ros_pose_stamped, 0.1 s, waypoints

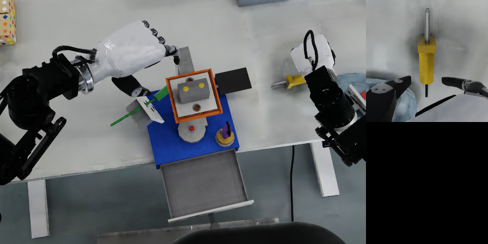R 537 -272 48, 3 -12 -99, 98 22 0, 40, tips -15 115 193, -15 180 201, -26 128 150, -48 134 144, -69 139 137. L 443 55 307, -25 -54 -80, 64 -71 28, 66, tips 57 113 194, 59 198 201, 60 136 146, 80 139 136, 101 145 128. Camera 95 35 1181, 29 -1 -96, -5 -100 0
right_pose: {position: {x: 0.5373, y: -0.2716, z: 0.0476}, orientation: {x: 0.623, y: 0.780, z: -0.039, w: 0.049}}
right_gripper: {position: 0.0396}
right_thumb: {thumb_x: -0.0150, thumb_y: 0.1146, thumb_z: 0.1927}
right_index: {index_x: -0.0154, index_y: 0.1798, index_z: 0.2009}
right_middle: {middle_x: -0.0263, middle_y: 0.1277, middle_z: 0.1498}
right_ring: {ring_x: -0.0478, ring_y: 0.1342, ring_z: 0.1436}
right_little: {little_x: -0.0688, little_y: 0.1395, little_z: 0.1375}
left_pose: {position: {x: 0.4427, y: 0.0549, z: 0.3067}, orientation: {x: 0.901, y: 0.302, z: -0.214, w: 0.229}}
left_gripper: {position: 0.0657}
left_thumb: {thumb_x: 0.0571, thumb_y: 0.1127, thumb_z: 0.1938}
left_index: {index_x: 0.0586, index_y: 0.1983, index_z: 0.2012}
left_middle: {middle_x: 0.0598, middle_y: 0.1355, middle_z: 0.1463}
left_ring: {ring_x: 0.0798, ring_y: 0.1394, ring_z: 0.1364}
left_little: {little_x: 0.1007, little_y: 0.1447, little_z: 0.1285}

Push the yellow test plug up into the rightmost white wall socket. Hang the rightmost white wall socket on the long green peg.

right_pose: {position: {x: 0.5371, y: -0.2714, z: 0.0468}, orientation: {x: 0.623, y: 0.780, z: -0.035, w: 0.046}}
right_gripper: {position: 0.0454}
right_thumb: {thumb_x: -0.0150, thumb_y: 0.1152, thumb_z: 0.1926}
right_index: {index_x: -0.0155, index_y: 0.1793, index_z: 0.2009}
left_pose: {position: {x: 0.4436, y: 0.0379, z: 0.3167}, orientation: {x: 0.935, y: 0.251, z: -0.185, w: 0.171}}
left_gripper: {position: 0.0686}
left_thumb: {thumb_x: 0.0571, thumb_y: 0.1128, thumb_z: 0.1938}
left_index: {index_x: 0.0588, index_y: 0.1969, index_z: 0.2014}
